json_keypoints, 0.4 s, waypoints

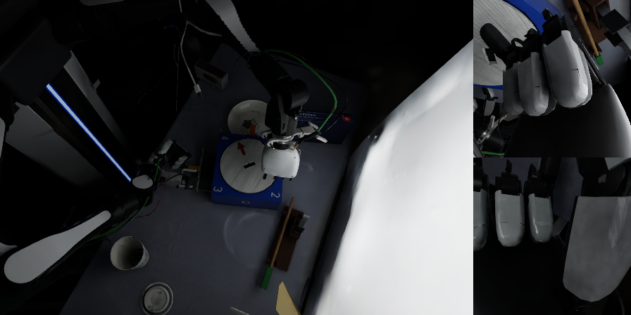R 256 29 30, 20 -6 -98, 57 -81 17, 22, tips 44 98 70, 47 49 75, 26 77 10, 41 75 -2, 54 74 -18. L 489 170 155, -59 32 -74, 32 -75 -58, 21, tips 40 -95 74, 40 -47 77, 23 -72 14, 36 -75 1, 53 -72 -12. Camera 560 -223 948, -18 37 -91, 90 44 0
{"right": {"points": [231.6, 35.8, 147.0, 243.6, 45.8, 26.1, 267.8, 11.6, 33.2], "thumb": [43.6, 98.3, 70.5], "index": [47.2, 49.0, 75.3], "middle": [25.5, 77.5, 10.5], "ring": [41.0, 74.8, -2.4], "little": [54.0, 73.6, -18.2]}, "left": {"points": [559.5, 131.8, 244.5, 495.6, 154.2, 143.3, 482.2, 185.2, 167.1], "thumb": [39.5, -94.8, 74.2], "index": [39.6, -46.8, 76.7], "middle": [23.4, -72.4, 14.5], "ring": [36.4, -74.7, 0.7], "little": [52.5, -72.3, -11.8]}}

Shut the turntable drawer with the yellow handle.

{"right": {"points": [253.5, 41.0, 145.0, 273.3, 54.2, 25.8, 296.0, 22.3, 32.6], "thumb": [43.5, 99.2, 70.7]}, "left": {"points": [541.5, 123.5, 236.1, 477.7, 147.8, 135.6, 465.2, 176.5, 157.7], "thumb": [39.4, -96.0, 74.6], "index": [39.7, -46.5, 76.8]}}
